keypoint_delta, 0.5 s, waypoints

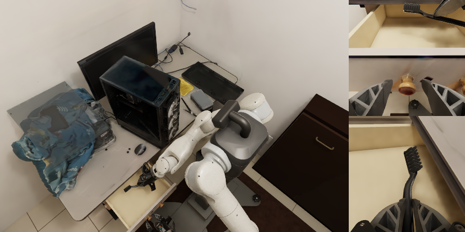R -189 1223 345, -65 73 -21, -46 -16 87, 11. L -118 1255 167, -60 54 59, 71 0 71, 42. Camera 1194, 1 83 56, 100 -1 0

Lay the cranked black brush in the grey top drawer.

R500530500495498509505502491 L500500500504501503498501496
